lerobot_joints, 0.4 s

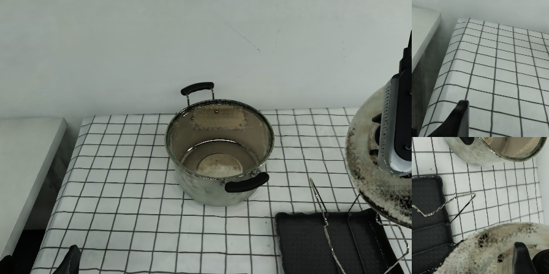R joints 29 61 -66 -5 59 -55, 262 -176 298, 59 22 -77, 81 -18 56, 35. L joints 5 -3 3 -12 21 1, 177 294 143, 95 0 -30, 6 -98 17, 100. Camera 17 34 572, 68 3 -73, 0 -100 -4
{"right_j1.pos": 29.3, "right_j2.pos": 61.3, "right_j3.pos": -66.0, "right_j4.pos": -5.1, "right_j5.pos": 59.3, "right_j6.pos": -55.1, "right_grip.pos": 35, "left_j1.pos": 5.3, "left_j2.pos": -2.6, "left_j3.pos": 2.7, "left_j4.pos": -12.2, "left_j5.pos": 20.9, "left_j6.pos": 1.0, "left_grip.pos": 100}

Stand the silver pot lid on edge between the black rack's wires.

{"right_j1.pos": 29.0, "right_j2.pos": 58.6, "right_j3.pos": -64.0, "right_j4.pos": -7.1, "right_j5.pos": 60.6, "right_j6.pos": -57.4, "right_grip.pos": 0, "left_j1.pos": 5.4, "left_j2.pos": -2.6, "left_j3.pos": 2.7, "left_j4.pos": -12.2, "left_j5.pos": 20.9, "left_j6.pos": 1.0, "left_grip.pos": 100}
